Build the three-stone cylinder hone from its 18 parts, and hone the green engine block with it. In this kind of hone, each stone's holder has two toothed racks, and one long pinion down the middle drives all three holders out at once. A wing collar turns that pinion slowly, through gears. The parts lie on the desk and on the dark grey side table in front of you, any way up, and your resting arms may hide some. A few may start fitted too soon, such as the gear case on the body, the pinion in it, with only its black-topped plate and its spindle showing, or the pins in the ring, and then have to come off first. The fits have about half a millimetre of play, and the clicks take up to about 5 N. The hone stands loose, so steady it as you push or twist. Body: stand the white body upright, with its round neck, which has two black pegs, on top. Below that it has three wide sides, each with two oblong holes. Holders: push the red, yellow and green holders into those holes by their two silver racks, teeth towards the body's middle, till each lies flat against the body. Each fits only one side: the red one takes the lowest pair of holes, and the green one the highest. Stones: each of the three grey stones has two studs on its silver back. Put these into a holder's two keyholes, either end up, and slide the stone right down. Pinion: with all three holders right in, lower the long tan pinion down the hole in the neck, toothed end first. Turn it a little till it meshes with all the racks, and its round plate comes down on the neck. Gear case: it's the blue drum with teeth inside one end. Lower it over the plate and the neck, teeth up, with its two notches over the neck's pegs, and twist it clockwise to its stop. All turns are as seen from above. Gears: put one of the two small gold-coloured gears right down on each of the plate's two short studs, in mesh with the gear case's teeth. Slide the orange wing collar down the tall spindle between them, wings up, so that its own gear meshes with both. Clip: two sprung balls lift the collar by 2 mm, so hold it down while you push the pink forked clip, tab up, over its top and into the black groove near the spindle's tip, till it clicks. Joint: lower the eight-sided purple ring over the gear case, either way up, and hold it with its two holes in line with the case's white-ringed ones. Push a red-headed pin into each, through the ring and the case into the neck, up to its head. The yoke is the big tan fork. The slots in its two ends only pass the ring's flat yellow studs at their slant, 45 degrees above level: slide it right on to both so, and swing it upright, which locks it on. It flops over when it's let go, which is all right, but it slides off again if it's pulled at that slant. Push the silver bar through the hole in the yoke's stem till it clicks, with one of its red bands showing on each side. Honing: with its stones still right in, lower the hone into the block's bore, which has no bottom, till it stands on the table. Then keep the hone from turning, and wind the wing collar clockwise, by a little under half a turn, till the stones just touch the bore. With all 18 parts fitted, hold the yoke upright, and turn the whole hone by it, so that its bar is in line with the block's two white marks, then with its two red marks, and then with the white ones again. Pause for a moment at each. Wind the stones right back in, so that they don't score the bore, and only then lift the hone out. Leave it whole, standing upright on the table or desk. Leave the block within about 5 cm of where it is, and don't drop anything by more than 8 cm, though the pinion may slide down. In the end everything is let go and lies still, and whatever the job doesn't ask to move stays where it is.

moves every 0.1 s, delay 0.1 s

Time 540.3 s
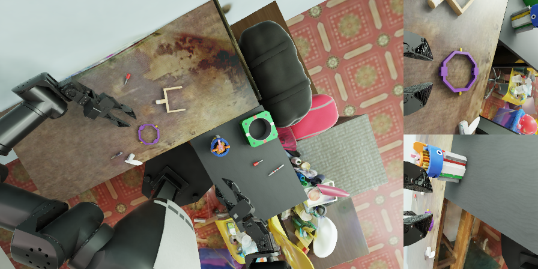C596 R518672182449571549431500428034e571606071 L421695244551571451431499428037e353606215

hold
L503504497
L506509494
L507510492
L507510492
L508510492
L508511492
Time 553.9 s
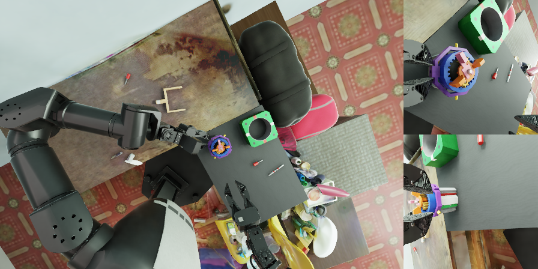C596 R531665184478578558404491475030e573605074 L508684222565571473461500408020e386614247

R515500505496518501500
R515501504495518501500
R514501503495517502500
R514501504495517502500
R515501503495518501500
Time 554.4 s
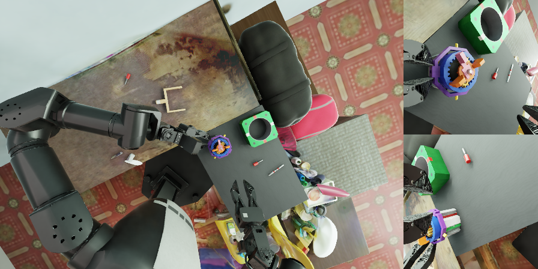C596 R540665186496583556401489509030e574608078 L508684222565571473461501408020e386614247

R514501503495518501500
R513501503495517501500
R513502504495517501500
R514502503495517501500
R513506503495517501500
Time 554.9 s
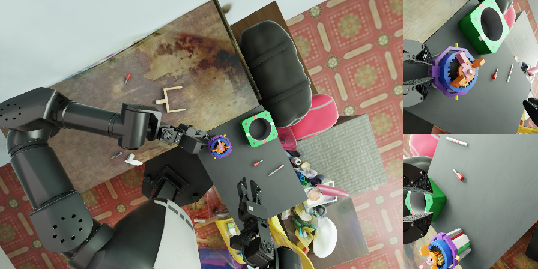C596 R548665188512587547410490542030e575612084 L508684222565571473461501408020e386614247

R513510503496518501500
R512520502495517501500
R513528501494517501500
R511533502495517502500
R510535501495515502500
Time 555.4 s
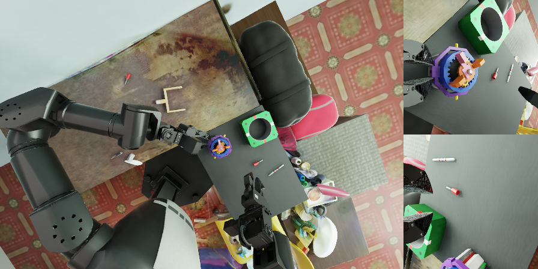C596 R556672189525591534428494570030e575619091 L508684222565571473461501408020e386614247

R506527499496510502500
R505523499497509501500e500504508
R506521500497509500500e500503509
R505519501497507500500
R505515501498507501500
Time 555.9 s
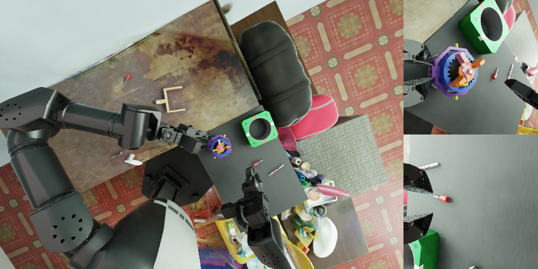C596 R560685190529593524443497582030e574624096 L508684222565571473461501408020e386614247

R504513499498506501500
R501509499498503500500
R500507499498502500500e502496505
R501508499499502500500e503495504
R503507500499502500500
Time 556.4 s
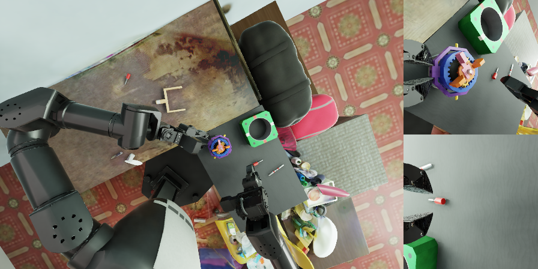C596 R561689190530593519450499586030e573626098 L508684222565571473461501408020e386614247

R503507500499503500500
R503506501499503500500
R502506500499503500500
R501506499
R499504498e503495502
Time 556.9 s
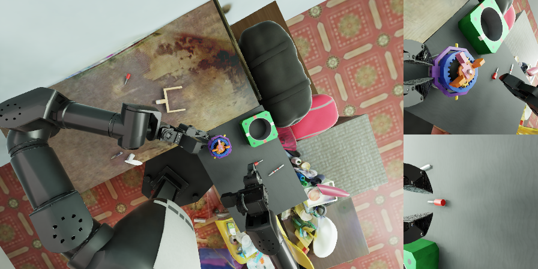C596 R563691190532593517454499589030e574626100 L508684222565571473461501408020e386614247

R499503499e503494502
hold
hold
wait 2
R502508502
R505516503500502500500
